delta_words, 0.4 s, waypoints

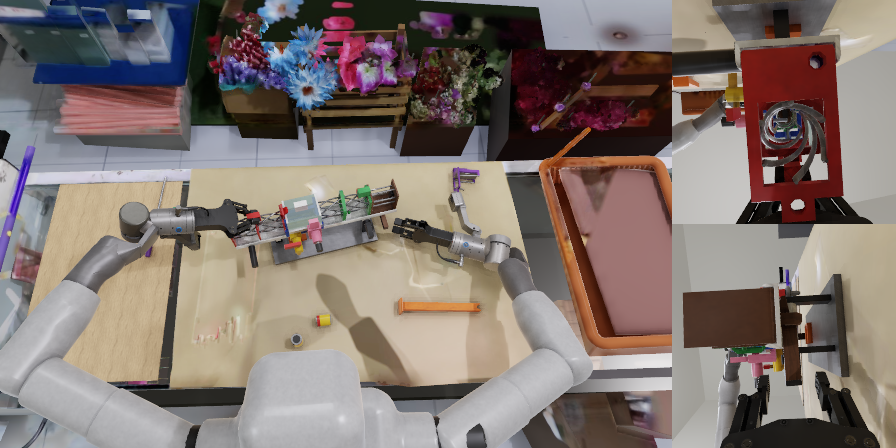R 154 1057 457, -96 1 29, 1 100 0, 43. L -196 949 434, 90 38 23, -25 0 97, 14. Camera 1125, -1 92 40, 100 1 0

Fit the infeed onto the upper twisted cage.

R left 1 down 1 tipaway 0 open 1 L tipaway 0 open 29
